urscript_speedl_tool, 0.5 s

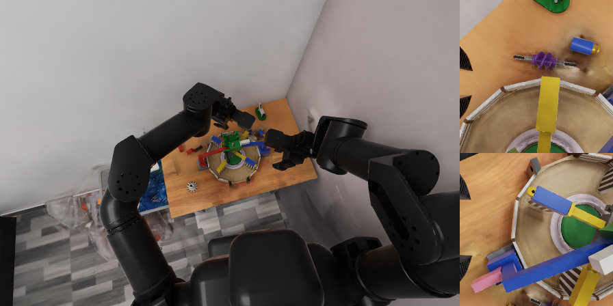R 170 785 237, -28 96 7, 20 -2 98, 52. L -19 805 398, 12 98 16, -51 20 -84, 23. Camera 908, -1 95 31, 100 1 0

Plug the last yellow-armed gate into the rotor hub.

speedl(in_tool([0.000, 0.000, 0.000, 0.00, 0.00, 0.00]), a=5) # right
rq_move(114) # right
speedl(in_tool([0.021, -0.031, 0.028, 0.00, 0.00, 0.11]), a=5) # left
rq_move(194) # left
